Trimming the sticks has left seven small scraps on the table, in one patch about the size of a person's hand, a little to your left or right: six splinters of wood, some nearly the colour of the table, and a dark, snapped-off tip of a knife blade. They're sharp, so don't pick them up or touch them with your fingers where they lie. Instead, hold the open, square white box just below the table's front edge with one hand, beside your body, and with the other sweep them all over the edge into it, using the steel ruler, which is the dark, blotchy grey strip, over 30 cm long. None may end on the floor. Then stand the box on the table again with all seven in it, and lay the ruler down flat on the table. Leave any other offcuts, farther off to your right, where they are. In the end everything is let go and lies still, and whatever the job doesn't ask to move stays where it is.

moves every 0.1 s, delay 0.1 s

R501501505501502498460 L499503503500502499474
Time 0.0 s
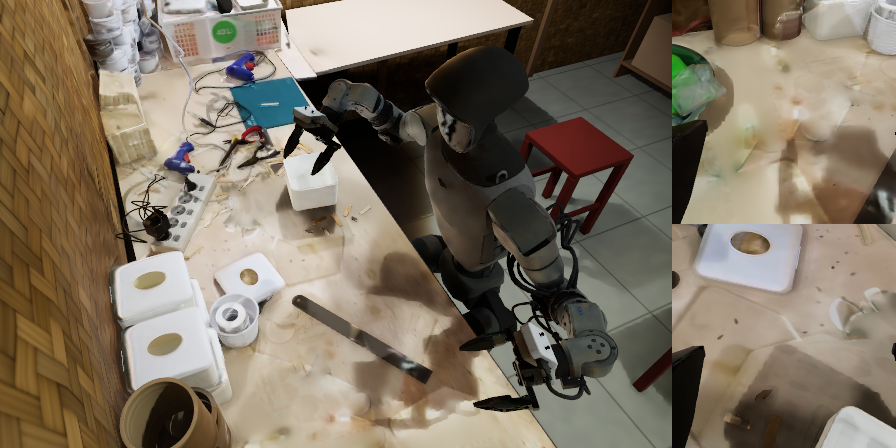C547 R478669449446561442428502570082e537662483 L549667332404528497496499600082e602677371

R502502510502504496460 L498505506499505497474
R504505523505508491472 L496511513498511494486
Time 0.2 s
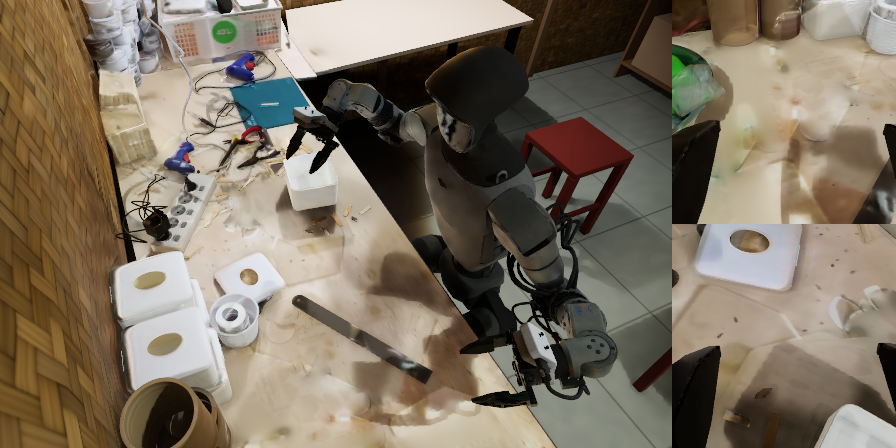C547 R479669450446562443429503570059e537662483 L549668333404528498497499600064e602677371

R505506532507511488491 L494515518497515492500e516487499
R506508544509516485500 L492520524496520490500e518484497
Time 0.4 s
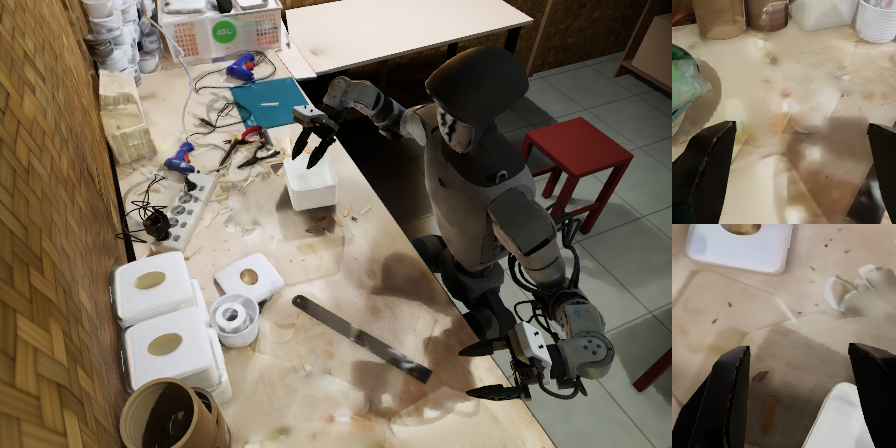C547 R480671454448568448432505573041e538659485 L548670335405532503504500600057e604676371

R506509550510519483500 L490522529496524489500
R507509554511520482500e505464514 L488525530495525490500
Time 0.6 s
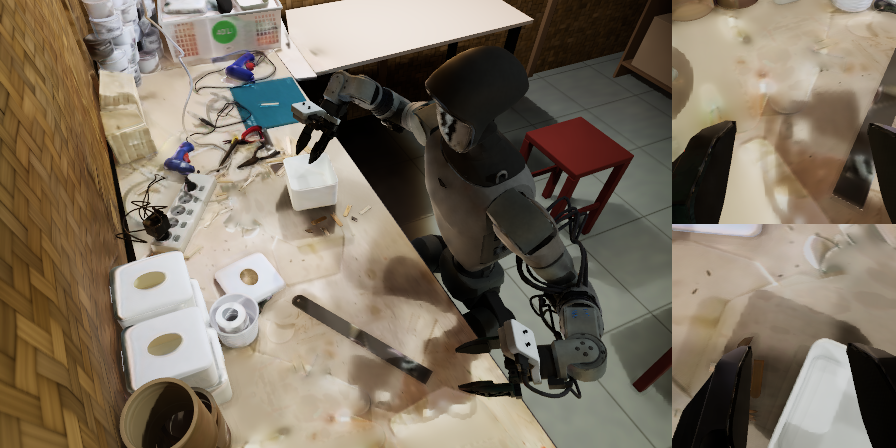C547 R481673462451576457440506580041e539654487 L547674339409539514516501599057e607673371

R507509554511520481500e502463511 L490529529495524488500
R508513551509519482500 L492536527496522489500e507489490
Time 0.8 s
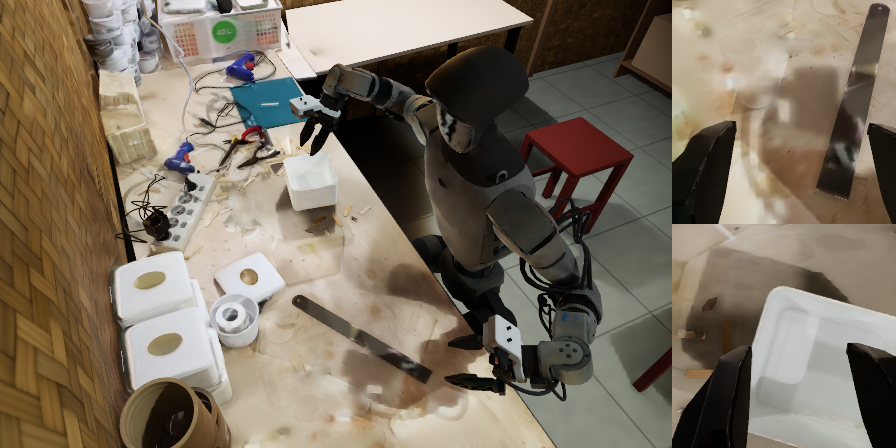C547 R482676472456585470450505587041e540648490 L545678345415545526530503595057e608672369

R507516550509519483500 L494541525496520490500e507488489
R507520545509516485500 L495542521497515493500
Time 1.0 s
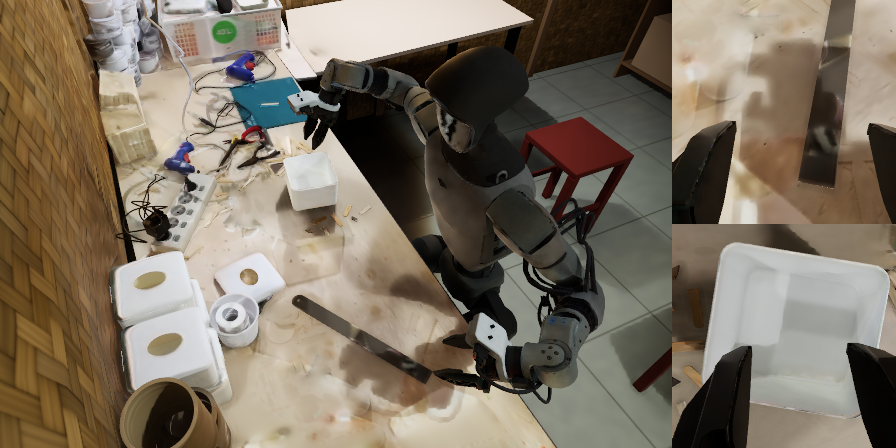C547 R484678481464591479461505592041e539643491 L544685349423552536543502590057e608670367

R506521542509513487500 L494539517498512495500
R504517532507509491500 L496530511499508496500
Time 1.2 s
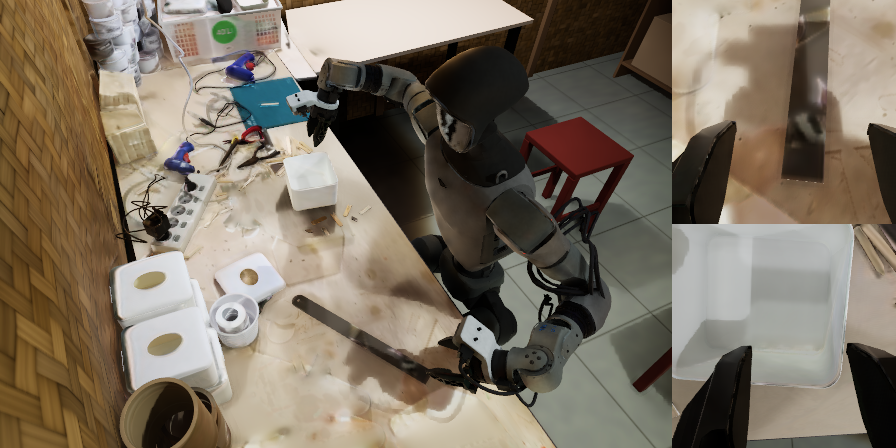C547 R485683489471595487470504595041e538641491 L543692353428556542551501586057e609669366

R502511523505506495500 L497522507499505497500e499497493
R501505513503504498500 L499511504499503499500e502495494
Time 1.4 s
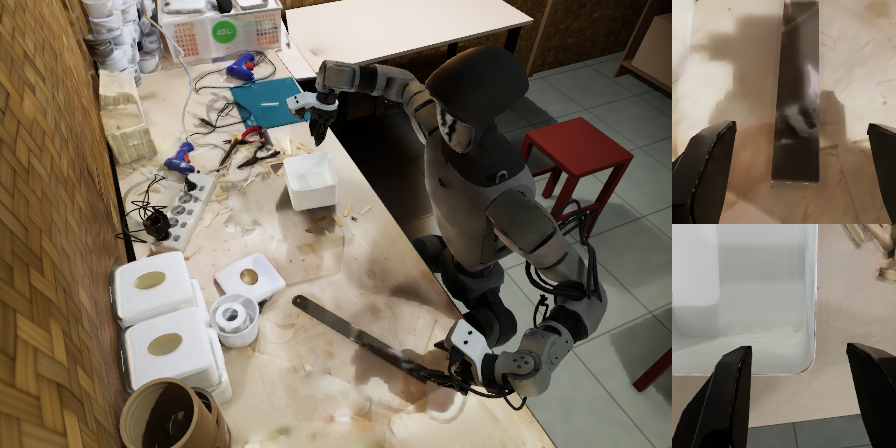C547 R486686494476597491475503597041e537640491 L543697355432558545555500584057e608670365

R499500507 L499504502
R498498504 L498499501
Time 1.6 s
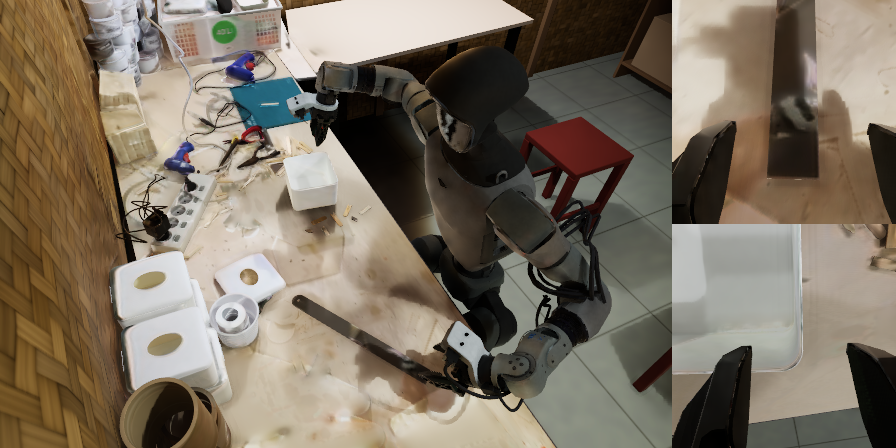C547 R487687496478597492477502597041e537640491 L543699355434559546557500582057e608669364

R498497503 L499498500
R497497503 L499498500
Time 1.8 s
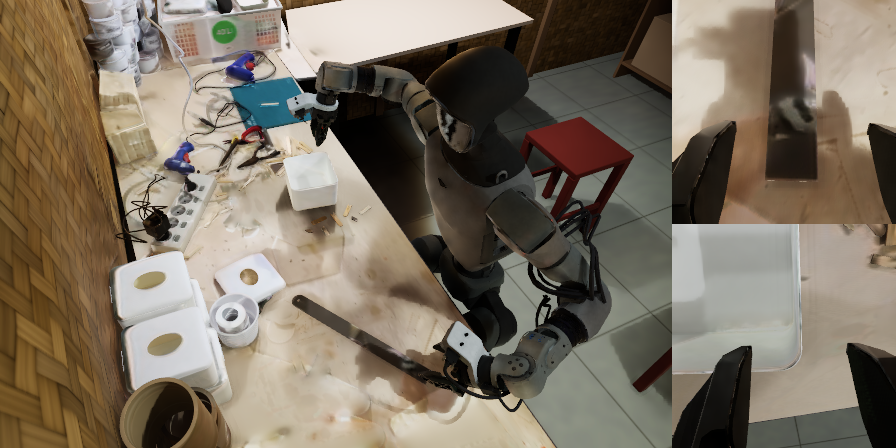C547 R487688496478597492477502597041e537640491 L543700356433559546557500582057e608669364

R497497503 L499498500
R498497502 L499498499
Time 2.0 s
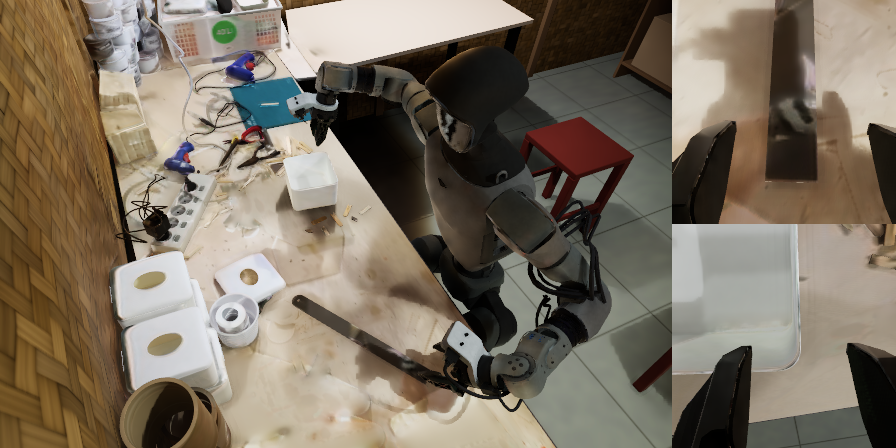C547 R487687496477597493477502597041e537640491 L543699356433558546557500582057e608669364

R499498501
hold
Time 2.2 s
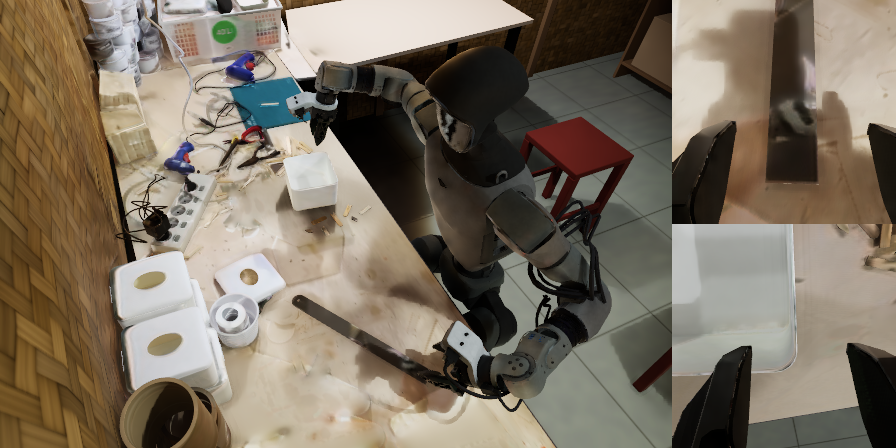C547 R486687496477597493478501597041e537640491 L542699356433558546557500582057e608669364

hold
hold
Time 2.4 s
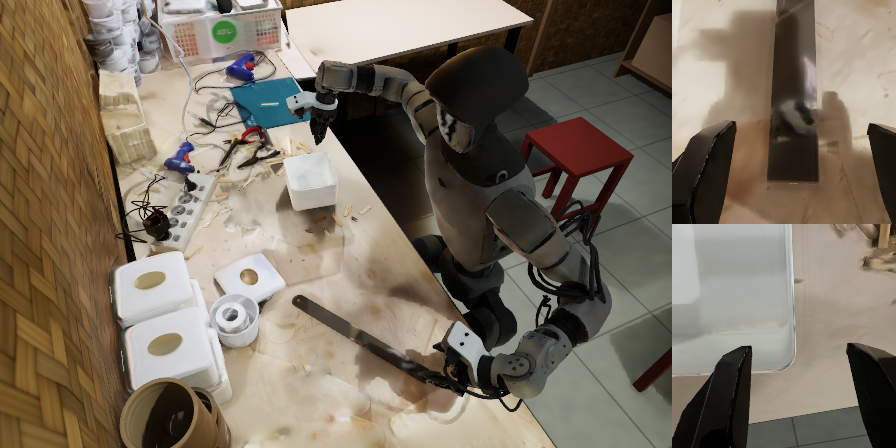C547 R486687497477597494478501597041e537640491 L542699355433558546557500582057e608669364

R500505500 L498505502
R499511500 L496511503
R499520499500499500500 L493522505
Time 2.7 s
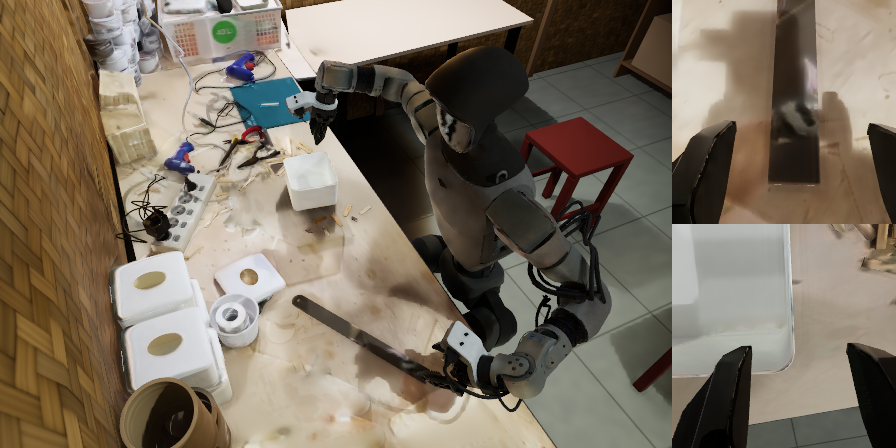C547 R486687497476597494478501597041e537641491 L542700356433558546557501582057e608669364

R500526500 L491529507
R501528500 L493528507
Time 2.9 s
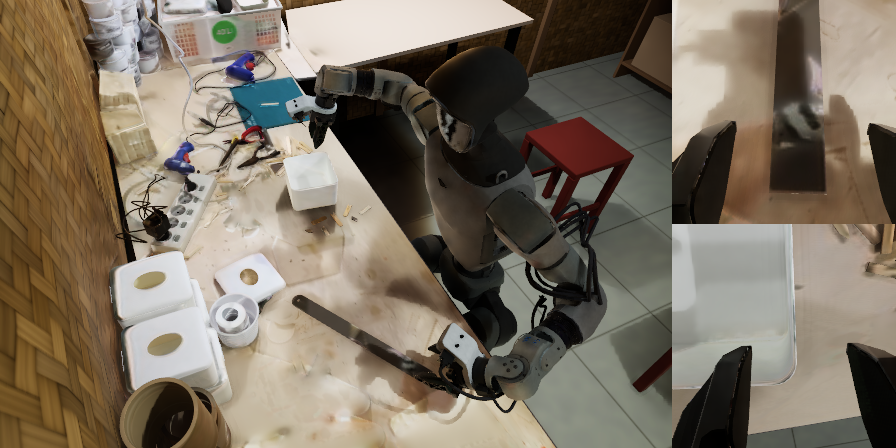C547 R486691496476597494477501597041e537643490 L540703356432557546557501582057e607671365

R500524501 L496525506
R501522501 L499520503
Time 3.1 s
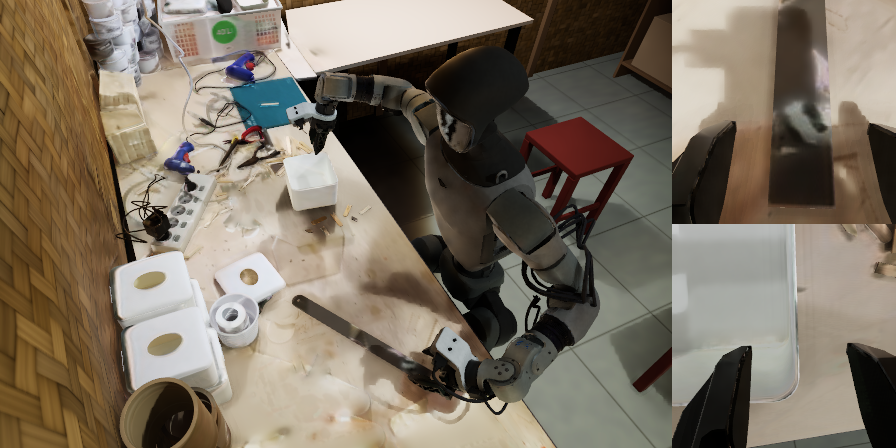C547 R485695496476597494477501597041e537646490 L539707357432558546557501582057e605673365

R501522500 L500516502
R501518499 L501512502
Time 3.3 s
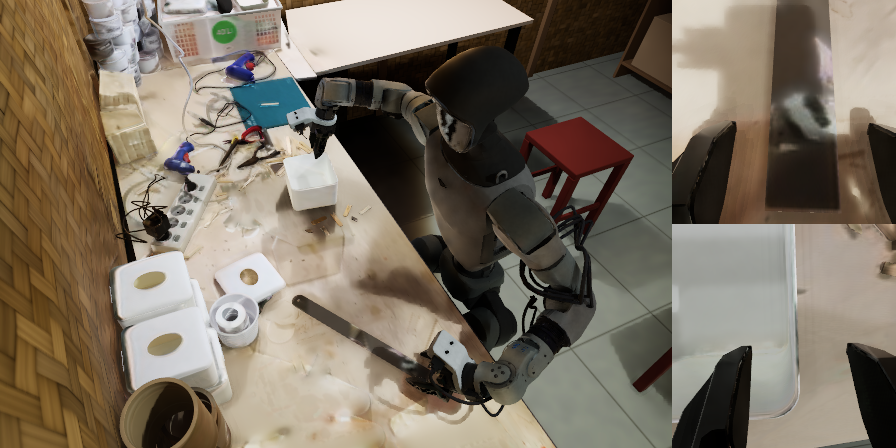C547 R486699497476597494477500597041e537648489 L538710358433558546557501582057e604674366

R501514499 L500510502
R501509500 L500506502
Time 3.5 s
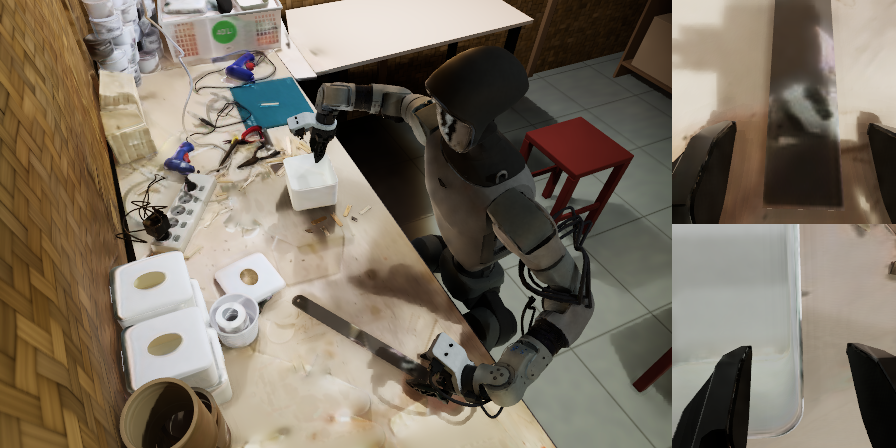C547 R486702496476597494477500597041e537650489 L539712358433558546557501582057e603674366

R501505499 L500504501
R501503499 L501504501
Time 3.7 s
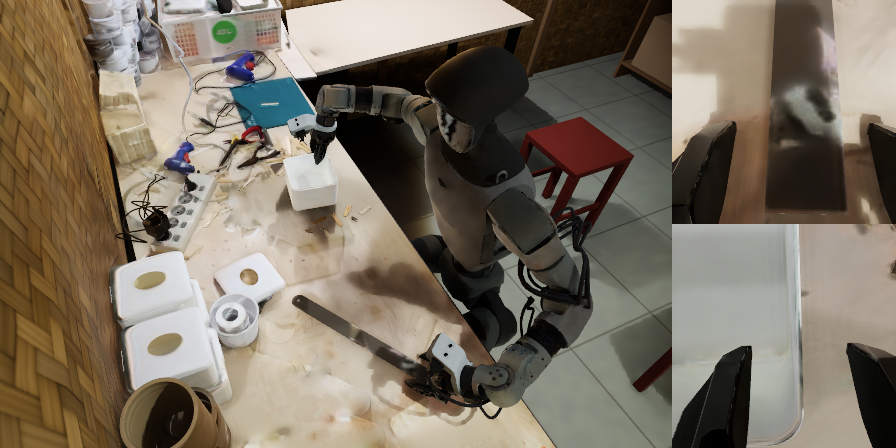C547 R486703497476597494477500597041e537651488 L538712358432557546557501582057e603674366

R501502498 L501504502
R501502498 L502504502
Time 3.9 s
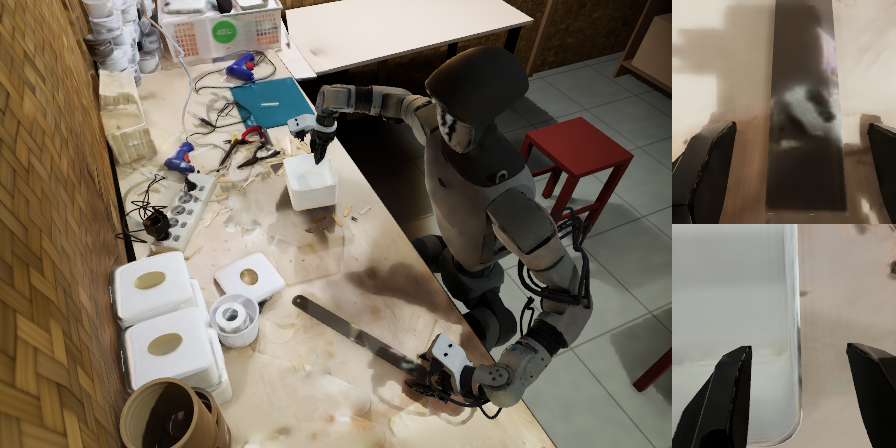C547 R486703497476597494477500597041e537651488 L538712358432557546557502582057e603674366

R501502498 L502504501
R501502499 L502504501
L502504501
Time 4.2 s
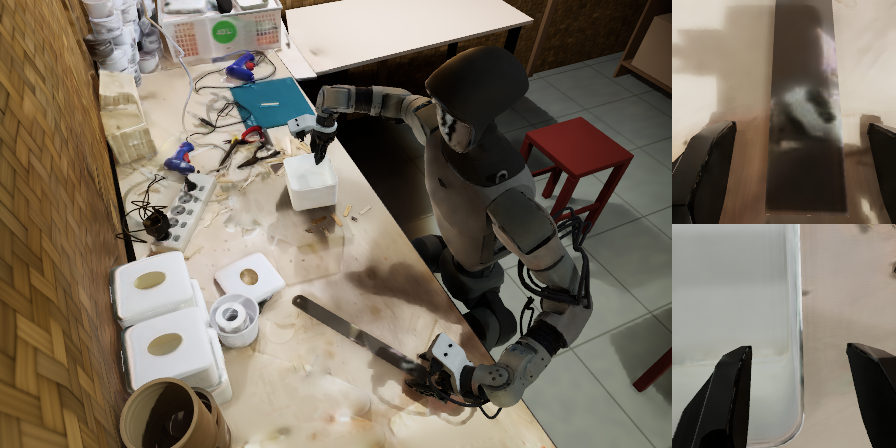C547 R486703497476597494477500597041e537651488 L538712358432557546557502582057e603674366

L501503501
L501503501
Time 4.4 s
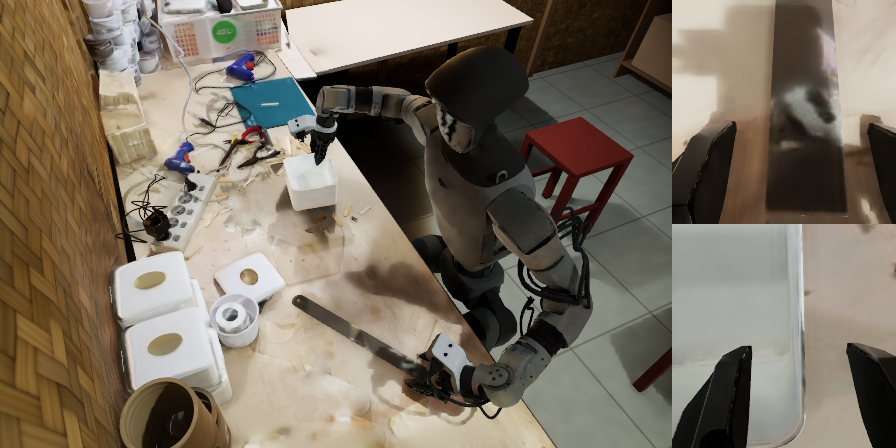C547 R486703496477597494477500597041e537651488 L538712358432557546557502582057e603674366

L501503500
L502503500
L502503500
L502503500
L502503500
L502503500
L502503500
L502503500
R500500500500499500460 L502502500500500498460
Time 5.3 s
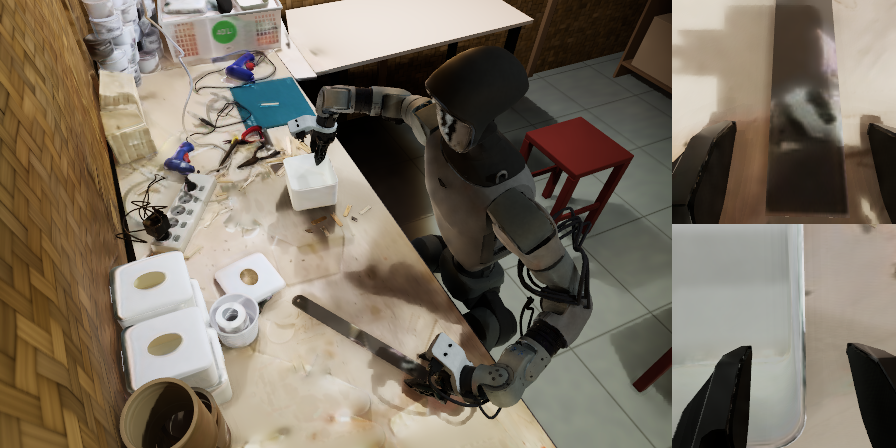C547 R486703496477597494477500597041e537651488 L538712358432557546557502582057e603674366

R500500500500499500460 L501501501500500498460
R500500500500500500475 L501502498499499498460
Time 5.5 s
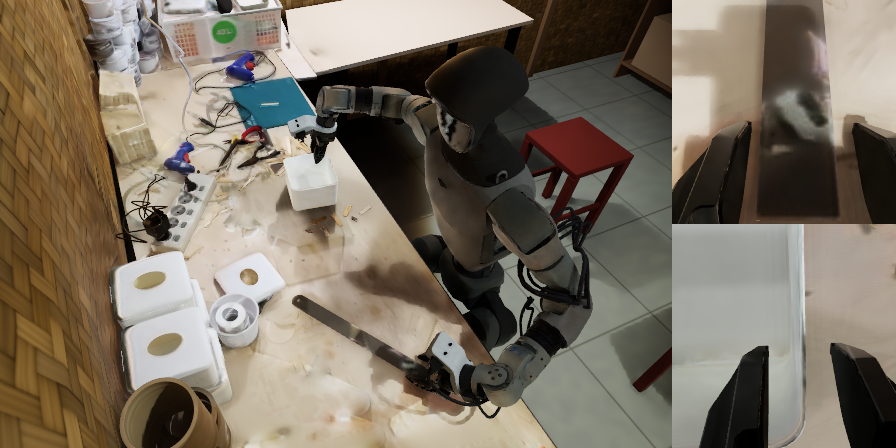C547 R486703496476597494476500597016e537651488 L538712359433557548558501581038e603674366

R500500500500500500494 L501502498499499498468
R500500500500500500495 L502502498499499499469
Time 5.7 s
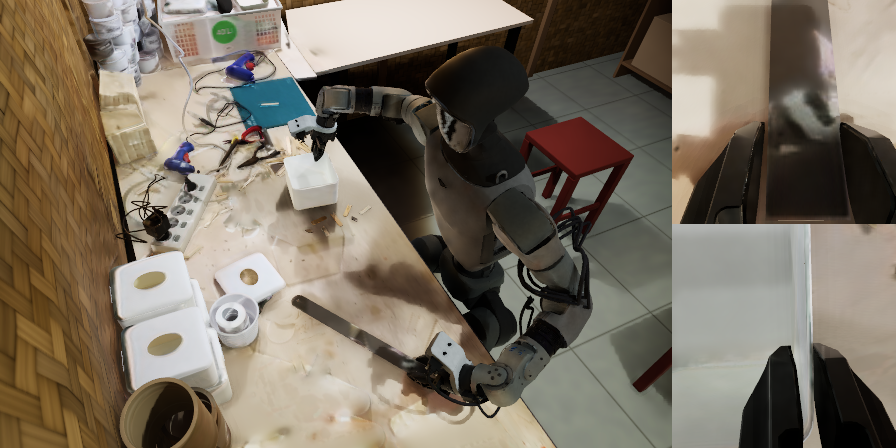C547 R486703496476597494476500597006e537651488 L538712359433557547558501581032e603674366

R500500500500500500495 L502502498499499499469
L502502498
L502502498
L502502498
L502502498
L502502498
L502502498
L502502498
L502502498
L502502498
R500496500 L502500498
R500491500 L502498498
R505485501 L499494498499502499490
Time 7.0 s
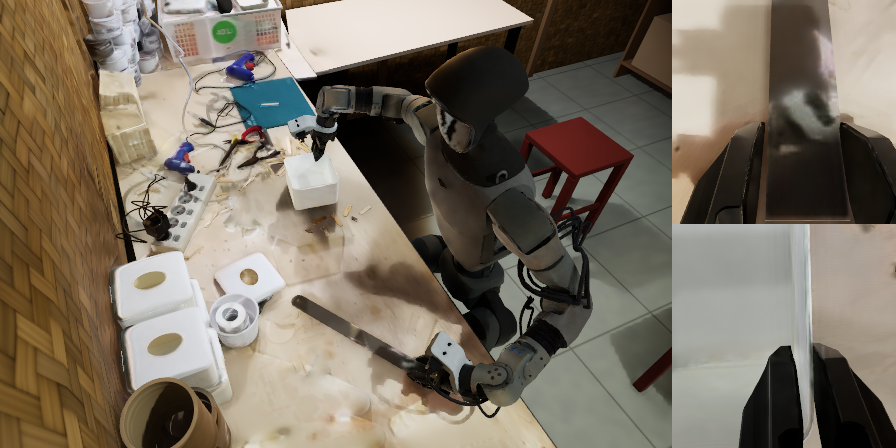C547 R486703497477597494477500597006e537651489 L538712359433557547558501582032e603674366

R510481501 L496491498500505499490
R523481503500497501495 L490488499500511500490
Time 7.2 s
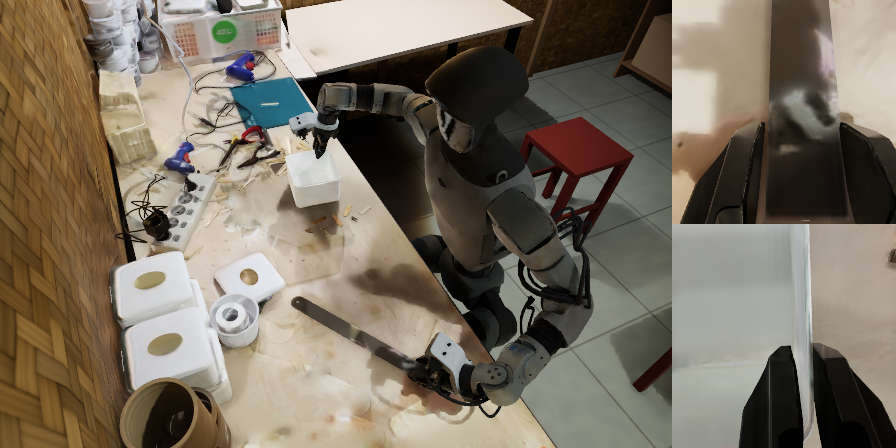C547 R488701497478597495477500597006e539649489 L538712358434559546558500582032e603674365

R531482504499495502495 L486487502500515501490
R542487506499494503495 L480489508501517502490
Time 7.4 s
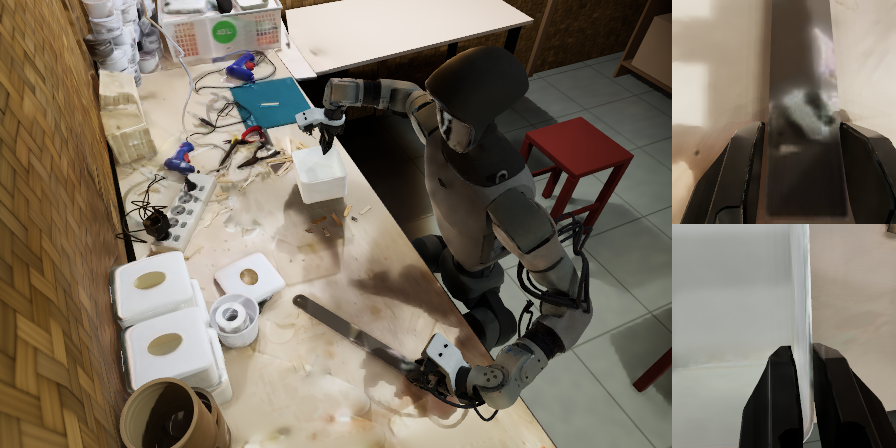C547 R494699499479598495476500597006e544648491 L536711357437560550562500578032e601674362

R548491506499494504495 L477492513502517501490
R551492508500493505495 L474495522502515501490e477500482
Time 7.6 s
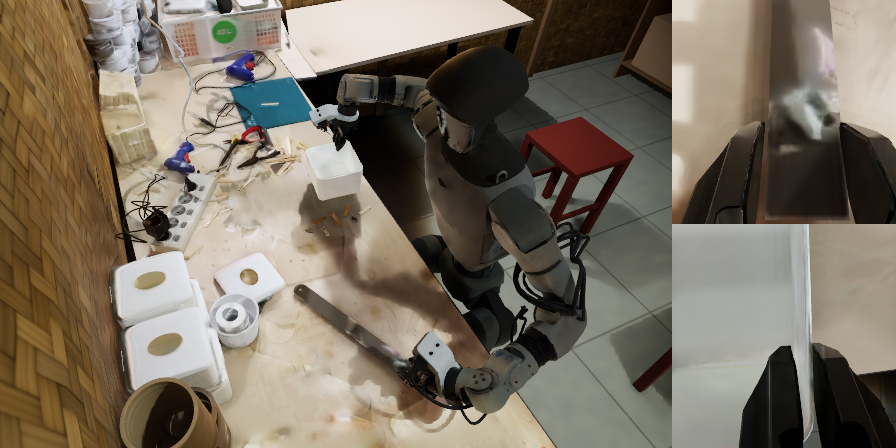C547 R503698500480598493474502597006e553646492 L533709358442559556569501572032e597675358

R550491510501491505495 L474497528501513500490e478501487
R552493511501491504495 L472497535501510501490
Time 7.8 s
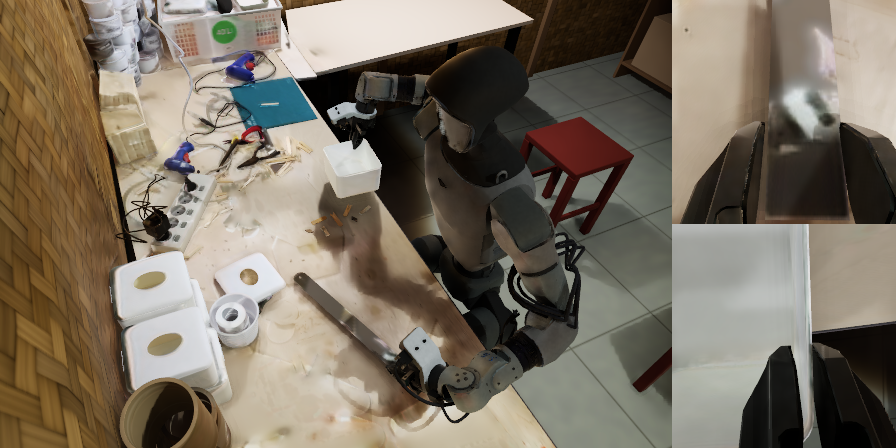C547 R514697502479597492472502596006e564645490 L528709361447560561575500566032e593675356

R554494512502491503495 L468495538501509502490
R553498511502492502495 L468496538500509501490
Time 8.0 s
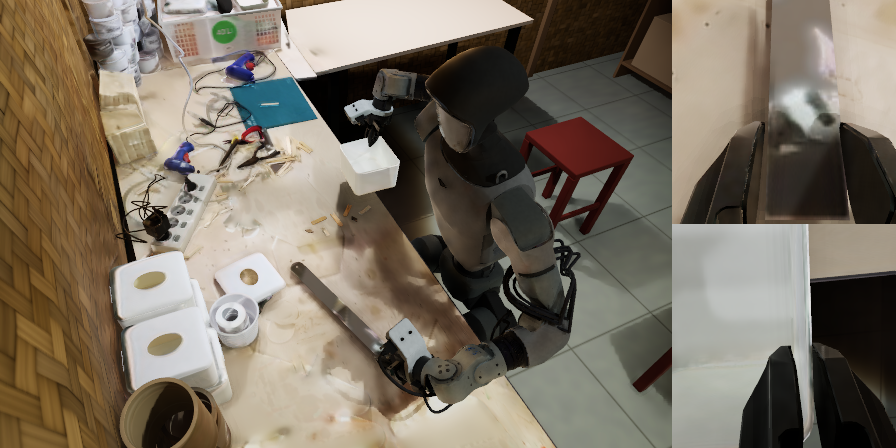C547 R524697504478597490468502595006e573644487 L523709367450559564578499562032e588676355

R553503509501493501495 L468496538500509501490
R544515503501494501495e525493479 L470497538500509501490
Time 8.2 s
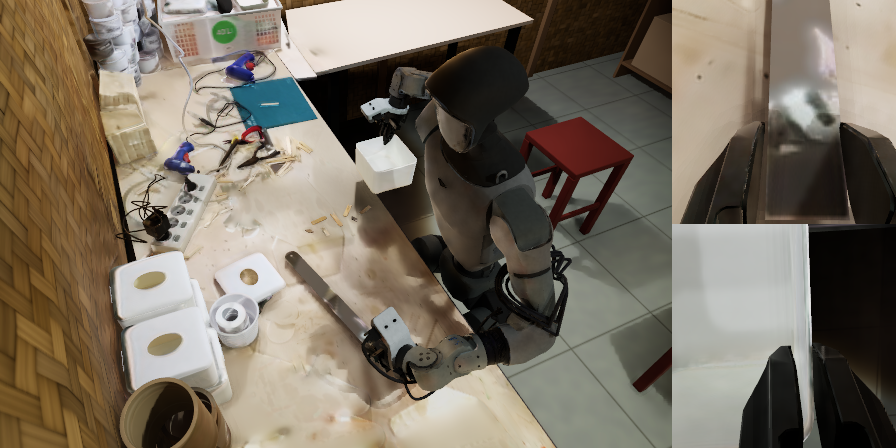C547 R534697505477597490465501594006e581643483 L517709373453559566581499559032e583678355

R538525497501495500495e519498481 L470497538500509501490
R525540487501497500495 L471498536500509501490
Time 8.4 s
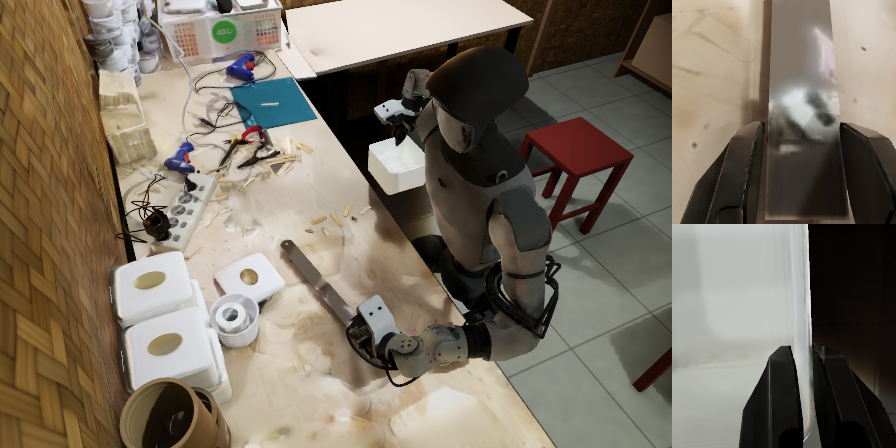C547 R541700506477597490461500592006e585643479 L512709379456559568584499555032e577679356

R518550480 L471498535500508501490
R515556477 L475499533500508501490
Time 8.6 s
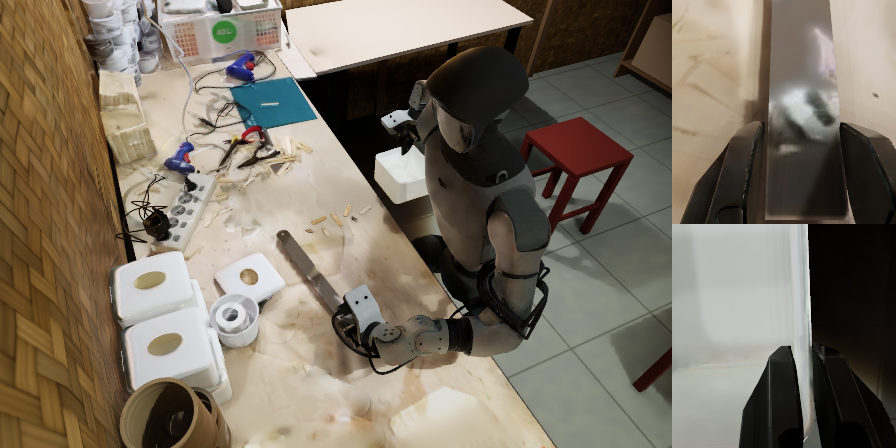C547 R545710502475596489460500592006e587646475 L505709387460559570586499550032e570680358

R514557476 L477499530500507501490
R511553477 L483501525499506501490
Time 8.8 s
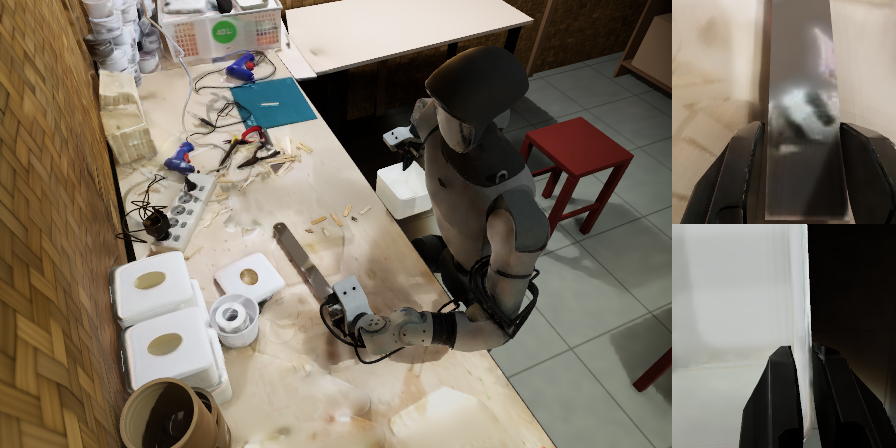C547 R546717499475596489460500592006e587650473 L502710391462559571588499548032e566681360

R507547478 L485500521499505502490
R499534480 L490501515499504502490
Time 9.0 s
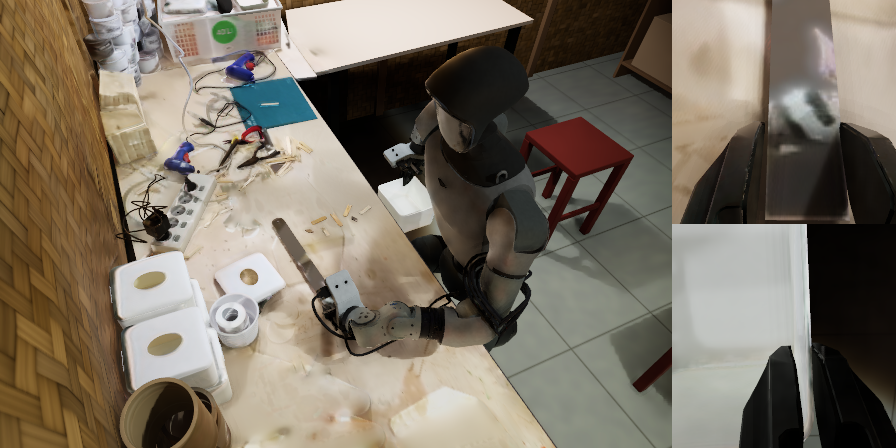C547 R546727494475596490460500592006e586654471 L499711395464560572589498546032e562680361

R492524482 L492501511500504502490
R487512486 L495501507500503502490
